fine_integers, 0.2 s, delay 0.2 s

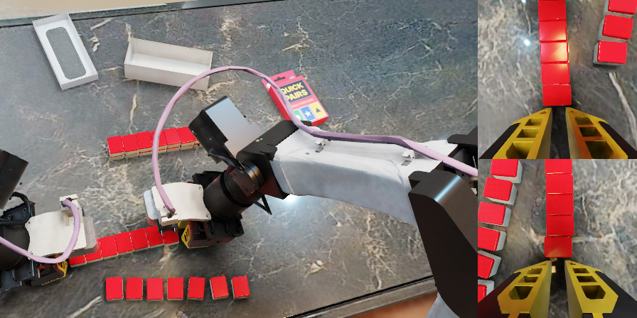R 240 -40 14, -11 45 -89, 98 20 -2, 15. L 204 139 17, 8 -46 -88, -98 -18 1, 15. Camera 3 15 693, 45 -18 -87, -9 -98 16
24026,-4046,1449,-17298,-21155,-4009,1494,20411,13932,1693,21369,-17751,5219,1478

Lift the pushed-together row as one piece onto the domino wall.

24327,-3850,1491,-17249,-21099,-4087,5350,20677,13874,1649,21351,-17707,5303,4974
